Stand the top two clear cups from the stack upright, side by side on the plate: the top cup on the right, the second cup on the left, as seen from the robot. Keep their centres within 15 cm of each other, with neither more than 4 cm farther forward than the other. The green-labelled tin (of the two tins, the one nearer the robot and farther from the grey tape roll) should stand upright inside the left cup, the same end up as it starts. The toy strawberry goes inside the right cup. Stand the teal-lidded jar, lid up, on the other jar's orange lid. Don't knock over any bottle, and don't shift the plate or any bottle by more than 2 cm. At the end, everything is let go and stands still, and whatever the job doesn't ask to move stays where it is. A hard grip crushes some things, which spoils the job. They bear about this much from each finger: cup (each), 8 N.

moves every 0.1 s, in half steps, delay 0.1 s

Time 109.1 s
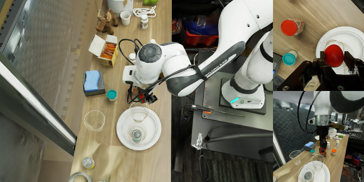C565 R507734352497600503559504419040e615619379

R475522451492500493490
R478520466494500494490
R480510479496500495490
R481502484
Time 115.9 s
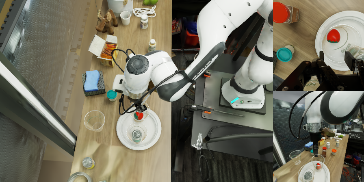C565 R497741349497600501551503414043e599625387

R395514584495544493529
R392524578495544493526
R392528569495544493518
R405534556495538493510
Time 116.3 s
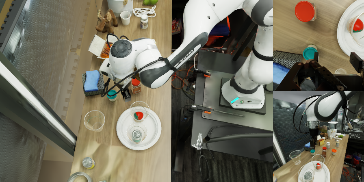C565 R483741363497600501531502405066e592629392

R418538545497534494500
R439544529497522494500
R457548519499512495500
R474540505500506493500
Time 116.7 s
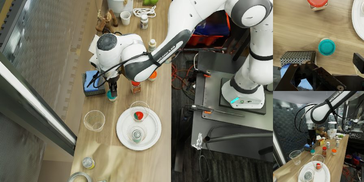C565 R472746371497600500516500401072e583636396

R483532502499502495500
R489518498
R493510500
R493504500
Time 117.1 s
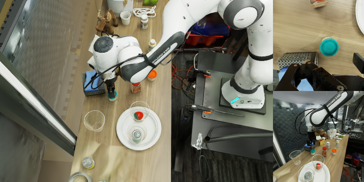C565 R470751372499600499514499401072e579639397

R493502500
R495504501
R496504500
R497504501
hold
